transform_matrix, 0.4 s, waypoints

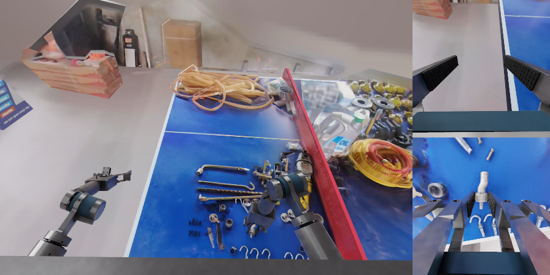R 333 -201 29, 0 0 -100, -31 -95 0, 27. L 570 401 101, 72 2 -69, 2 -100 0, 93. Base. Camera 54 3 898, 69 -1 -73, 1 -100 2
right matrix: 0.952 -0.306 -0.003 0.333 -0.306 -0.952 -0.003 -0.201 -0.002 0.004 -1.000 0.029; gripper: 0.027
left matrix: 0.690 0.018 0.724 0.570 0.010 -1.000 0.015 0.401 0.724 -0.003 -0.690 0.101; gripper: 0.093
base: 0.000 0.000 0.000

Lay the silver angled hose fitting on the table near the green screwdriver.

right matrix: 0.951 -0.310 0.004 0.348 -0.310 -0.951 -0.005 -0.223 0.005 0.004 -1.000 0.066; gripper: 0.021
left matrix: 0.689 0.019 0.724 0.570 0.010 -1.000 0.016 0.401 0.725 -0.003 -0.689 0.101
